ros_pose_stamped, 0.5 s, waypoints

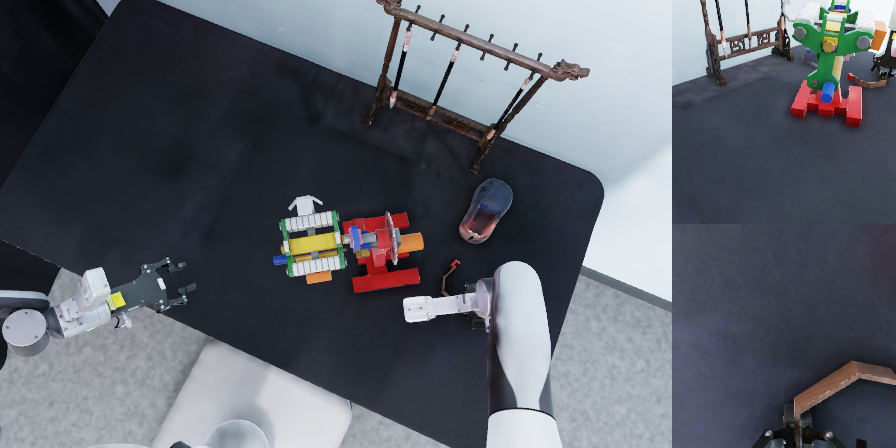R 513 -295 12, 0 0 -100, 83 56 0, 3. L 293 211 114, 73 -51 -45, -57 -82 0, 37. Camera 321 -96 1029, 21 11 -97, 48 -88 0
right_pose: {position: {x: 0.5126, y: -0.2949, z: 0.0125}, orientation: {x: 0.471, y: 0.882, z: 0.000, w: 0.002}}
right_gripper: {position: 0.0034}
left_pose: {position: {x: 0.2927, y: 0.2106, z: 0.1135}, orientation: {x: 0.814, y: -0.252, z: 0.499, w: 0.156}}
left_gripper: {position: 0.0365}

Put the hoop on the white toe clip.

right_pose: {position: {x: 0.5130, y: -0.2933, z: 0.0270}, orientation: {x: 0.471, y: 0.882, z: 0.000, w: 0.002}}
right_gripper: {position: 0.0000}
left_pose: {position: {x: 0.3028, y: 0.1817, z: 0.1154}, orientation: {x: 0.801, y: -0.250, z: 0.517, w: 0.167}}
left_gripper: {position: 0.0380}
